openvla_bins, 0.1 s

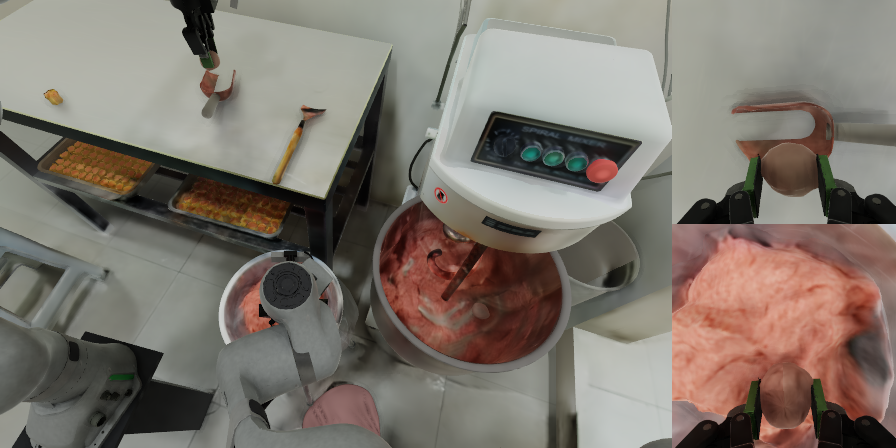R -103 210 768, -10 36 93, 99 -4 13, 42. L -294 -392 755, 2 53 85, 2 85 -53, 48. Camera 1353, 0 -52 -85

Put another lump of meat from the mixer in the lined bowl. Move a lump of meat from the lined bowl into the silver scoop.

128 128 128 128 128 128 121 128 128 128 128 128 128 140
